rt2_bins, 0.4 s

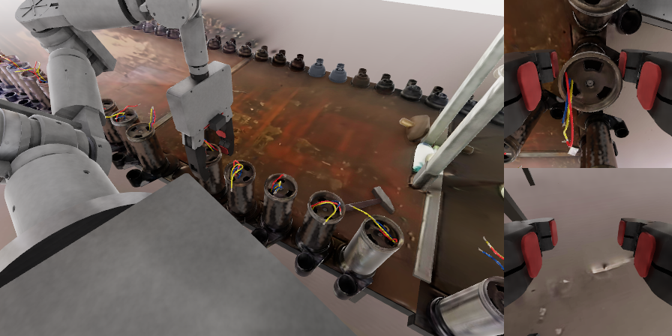R 486 -427 -223, 75 -4 -66, -3 -100 2, 106. L 396 501 168, 0 1 -100, -98 -19 0, 106. Base. Head 46 48. Camera 120 44 718, 46 48 -74, 72 -69 0

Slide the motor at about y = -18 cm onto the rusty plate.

0 128 128 128 128 128 128 0 126 134 121 128 129 129 0 128 128 128 128 128
